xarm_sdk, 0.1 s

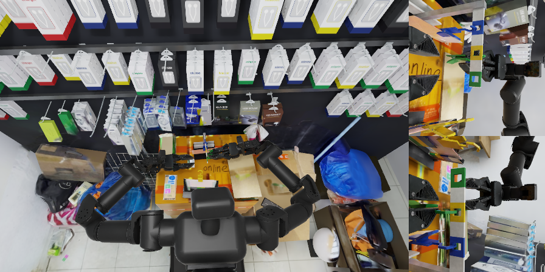R 419 -20 154, -9 96 -27, 100 9 0, 12. L 379 87 148, 17 -95 -26, -98 -18 0, 30. Camera -81 25 1275, 48 -1 -88, -1 -100 0
right.set_servo_cartesian([419.3, -20.4, 154.2, 179.2, -74.1, 96.0])
right.set_gripper_position(98)
left.set_servo_cartesian([379.4, 87.2, 147.8, -179.3, -74.9, -80.4])
left.set_gripper_position(238)

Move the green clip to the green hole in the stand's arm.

right.set_servo_cartesian([400.2, -29.9, 153.1, 179.1, -73.9, 96.2])
right.set_gripper_position(0)
left.set_servo_cartesian([379.5, 87.2, 147.7, -179.3, -74.9, -80.4])
left.set_gripper_position(244)
